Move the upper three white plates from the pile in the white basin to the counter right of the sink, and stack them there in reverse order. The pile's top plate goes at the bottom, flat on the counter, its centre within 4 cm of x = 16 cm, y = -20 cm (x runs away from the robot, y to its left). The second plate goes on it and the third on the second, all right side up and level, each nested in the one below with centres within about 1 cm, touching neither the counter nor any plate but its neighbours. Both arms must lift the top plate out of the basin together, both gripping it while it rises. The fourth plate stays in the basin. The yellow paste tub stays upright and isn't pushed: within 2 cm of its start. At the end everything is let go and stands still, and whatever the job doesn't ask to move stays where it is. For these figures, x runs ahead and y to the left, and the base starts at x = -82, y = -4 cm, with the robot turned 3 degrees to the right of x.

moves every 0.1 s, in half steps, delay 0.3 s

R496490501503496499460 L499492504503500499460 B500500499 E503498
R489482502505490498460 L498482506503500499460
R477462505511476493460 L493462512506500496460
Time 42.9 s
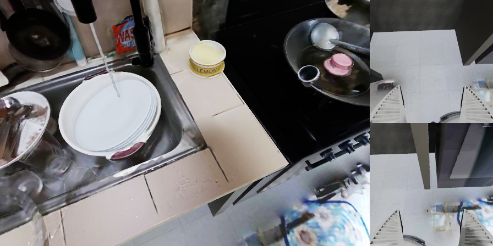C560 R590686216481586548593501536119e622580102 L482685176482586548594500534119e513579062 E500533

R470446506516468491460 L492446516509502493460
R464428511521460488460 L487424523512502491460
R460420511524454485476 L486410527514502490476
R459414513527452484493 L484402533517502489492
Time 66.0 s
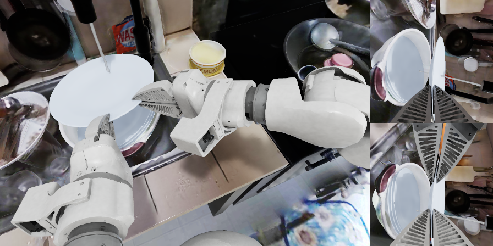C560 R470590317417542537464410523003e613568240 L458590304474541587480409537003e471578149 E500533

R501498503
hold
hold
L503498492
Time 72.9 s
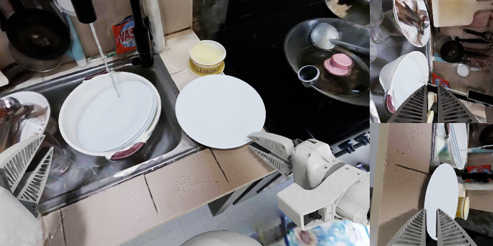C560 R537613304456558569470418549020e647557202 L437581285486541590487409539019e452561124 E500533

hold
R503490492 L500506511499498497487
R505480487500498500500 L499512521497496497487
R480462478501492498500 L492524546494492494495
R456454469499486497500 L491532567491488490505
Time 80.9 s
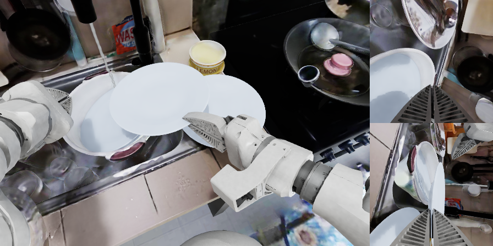C560 R501599309435539566474408529003e630570210 L429596322478565573451428549001e432556181 E500533

R600518489502516501497 Le466458505
R586518493501512498497 L484490498
R558510498501508498497
R539506499503506499497 L505506498
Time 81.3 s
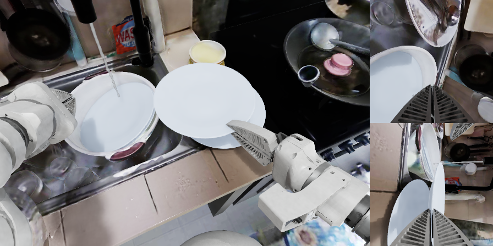C560 R522600307444534575481406529003e642562198 L431598322480565573450429550001e430554182 E500533

R519500500 L505506498e482474504
R511494504 Le482476502
R506492506 L490494498
R506492506
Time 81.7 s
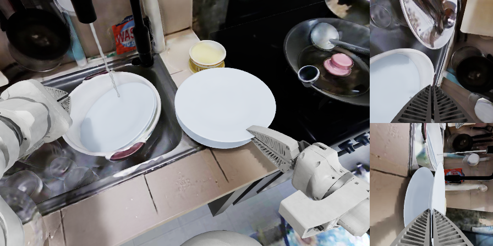C560 R533603305448535578482406530003e647556193 L429596322478565573451428549001e428552182 E500533

R506492506 L503504499
R506492506 L503504499
R502494505
R501496503
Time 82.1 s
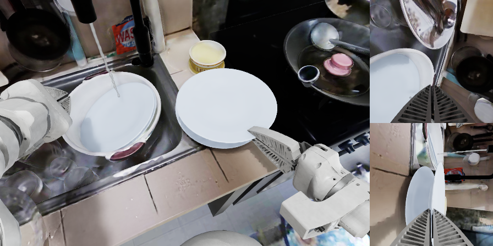C560 R534604305449535578483406530003e647556193 L429596322478565573451428549001e426549182 E500533

R501496503
R501496503
R501496503
hold
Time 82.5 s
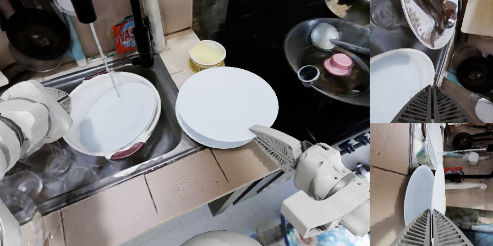C560 R535603306449535579483406530003e647556193 L429596322478565573451428549001e426549182 E500533

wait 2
R499506504
R496514505500498500497
R490530511502494501497
R486544516502492501497
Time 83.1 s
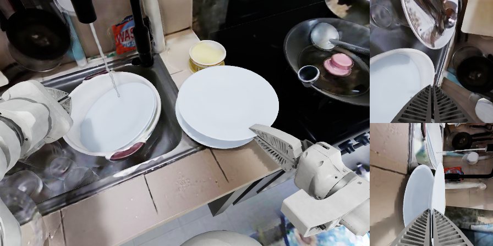C560 R535603306449534579483406530003e647556193 L429596322478565573451428549001e426549182 E500533

R489546517502494501497
R488540510
R490530505
R490522503
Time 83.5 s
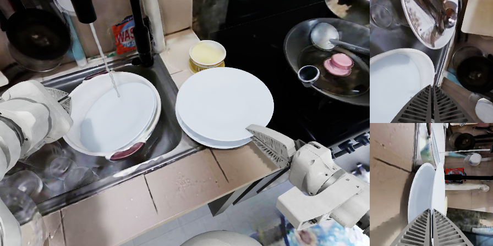C560 R534609309447533578481405527003e646557194 L429596322478565573451428549001e426549182 E500533

R491514501
R492512497
R492498499494504500517
R492490499491508497517
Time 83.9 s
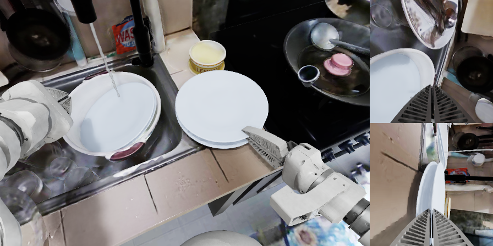C560 R534614311447532578481405526003e644560195 L429596322478565573451428549001e426549182 E500533

R493488502477506487515
R496498501464502481500
R496492501465500479500
R497490503467500480500
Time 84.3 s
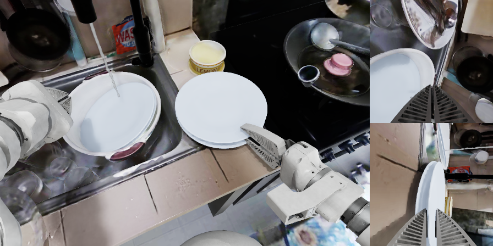C560 R533614311450538578479408532017e642561196 L429596322478565573451428549001e426549182 E500533

R499486497481500489500
R501482492
R507496481
R512502479
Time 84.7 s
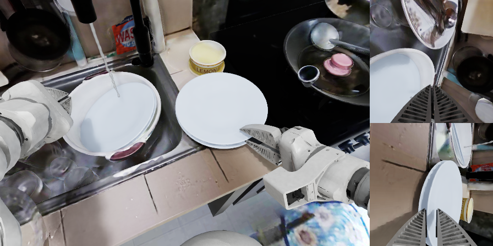C560 R533615310458562566467422553019e641562207 L429596322478565573451428549001e426549182 E500533

R509504480
R509506480
R509498480
R509494480
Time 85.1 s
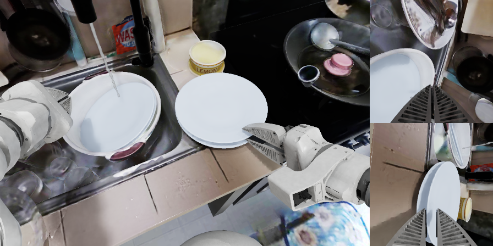C560 R535612308458563566467422553020e642561208 L429596322478565573451428549001e426549182 E500533

R505498485
R503504491
R503506492
R502506494
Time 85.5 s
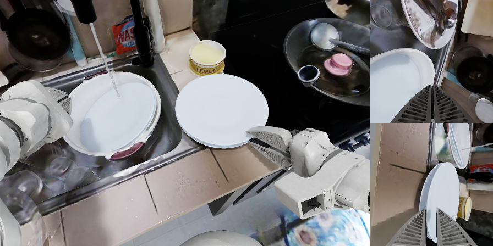C560 R536611305458563566467422553020e644559207 L429596322478565573451428549001e426549182 E500533

R501506496
R501504496
R501504496
R501504498
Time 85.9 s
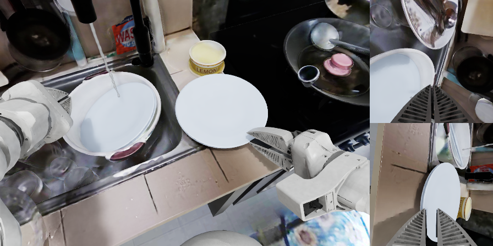C560 R536611305458563566467422553020e645559206 L429596322478565573451428549001e426549182 E500533

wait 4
R500490494 L503504503
R502480488 L505510508
R481460481503492499500 L510522519
R462448476503488497500 L518528528
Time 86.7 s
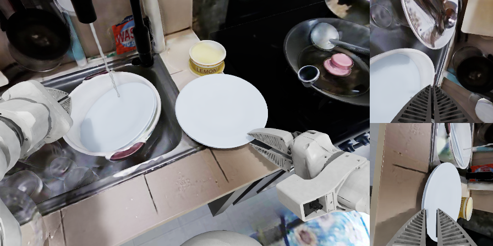C560 R536611304458564565467423554020e645558207 L429596322478565573451428549001e426549183 E500533

R419450488505478498500 L525538537e517508536
R385454505507472498500 L527546544e523510542
R369464527510470497500 L519550547
R361472539511468500500 L521552548
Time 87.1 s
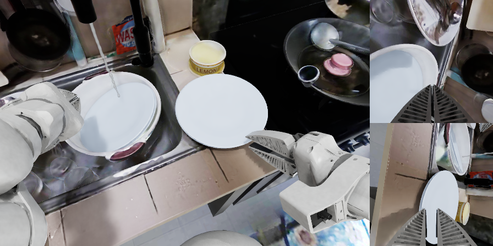C560 R532606299456565562462424552020e644559210 L432602326478565573451428549001e428551186 E500533

R358478545511468500500 L516552544
R358484540507466498500 L509550539
R361486539507468498500 L500546534
R367488539507470498500 L500544530
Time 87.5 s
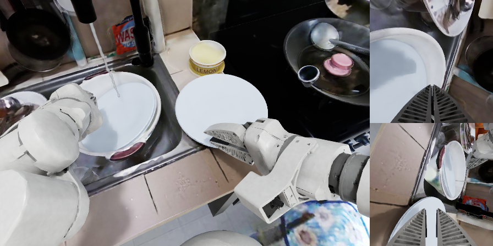C560 R510603302446564555451424542020e632566220 L435611333478565573451428549001e433553193 E500533

R392502533505478498500 L498536525
R418512532503486497500 L499530521
R448518520501494496500 L499520515
R468512512 L503514510e513508505
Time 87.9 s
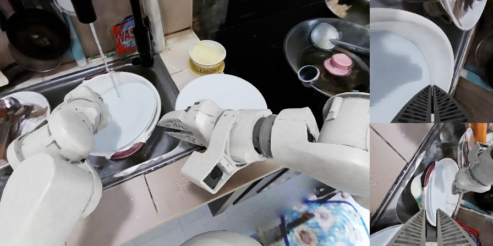C560 R482604309437565543441424527020e613570236 L435621341478565573451428549001e437555198 E500533

R483504505 L502506505e510508502
R493498502 L505508498
R496496501 L504508495
R496496501 L501506496
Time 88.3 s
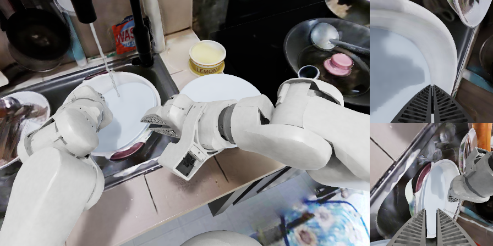C560 R474608313437566541438425525020e604570241 L435624344478564574451428548001e439555200 E500533

R496496501 L501506498
R496496501 L501506498
L501504498
hold
hold
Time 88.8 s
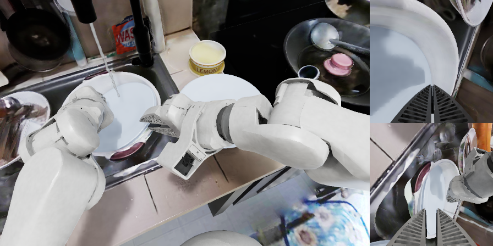C560 R473608313437566541438425525020e604570241 L435624344478564573451428549001e440556200 E500533

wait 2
L498506506
L496512511501498498500
L492516527
L492520540
L492520540
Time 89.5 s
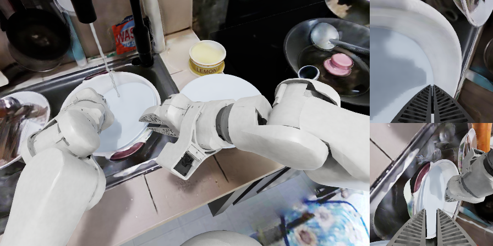C560 R473607313436565541438425524020e604570241 L435626343478565573451428549001e440556201 E500533

L495518537503498499500
L499514521
L505512508
L505512498
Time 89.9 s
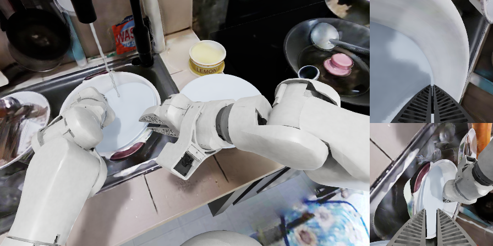C560 R473607313436565541438425524020e604570241 L433631348478565573450429549001e443555205 E500533

L507516492
L508516490
L506516489
L505512493
